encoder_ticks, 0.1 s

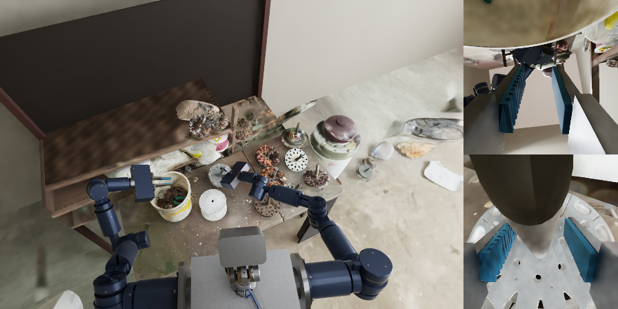R joints 162 -99 -12 43 71 -13 -164, 631 52 67, 53 66 -53, 77 -64 -2, 41. L joints -128 -83 82 -103 -68 108 -129, 494 286 249, 25 -85 -47, 97 19 16, 22. Camera -128 29 1314, 57 -4 -82, -9 -100 -2
3889,918,1907,2532,2858,1899,185,41,588,1108,2982,881,1273,3275,576,22

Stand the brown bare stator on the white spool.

3906,924,1855,2542,2863,1922,229,39,588,1108,2982,881,1273,3275,576,22
